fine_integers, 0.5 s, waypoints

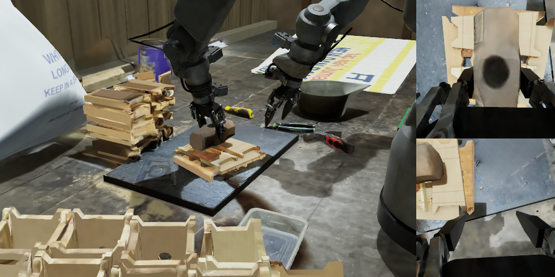R 380 -73 125, 32 -7 -94, -23 -97 0, 79. L 507 58 97, -6 -34 -94, -98 18 -1, 52. Camera -52 1023 551, 47 -79 -38, -86 -51 0
38032,-7312,12542,30400,-3543,5177,7863,50744,5775,9679,18291,-21993,3276,5233

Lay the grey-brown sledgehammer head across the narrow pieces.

38027,-7303,12541,30383,-3566,5188,7924,50148,4692,7465,17768,-22379,3032,1084
